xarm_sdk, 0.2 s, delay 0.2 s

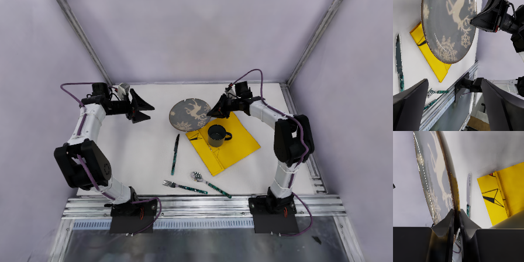R 411 -45 138, 29 80 -52, -10 -52 -85, 6. L 362 231 228, 42 -80 -44, 5 -46 89, 67. Camera -110 14 855, 51 1 -86, -1 -100 -2
right.set_servo_cartesian([411.4, -44.8, 138.4, -121.7, -4.3, -17.3])
right.set_gripper_position(59)
left.set_servo_cartesian([362.3, 230.8, 227.6, 116.4, -8.7, 23.4])
left.set_gripper_position(633)

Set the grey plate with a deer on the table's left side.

right.set_servo_cartesian([402.7, -21.4, 167.5, -115.8, -5.6, -8.7])
right.set_gripper_position(0)
left.set_servo_cartesian([362.5, 231.3, 217.3, 114.4, -5.7, 23.6])
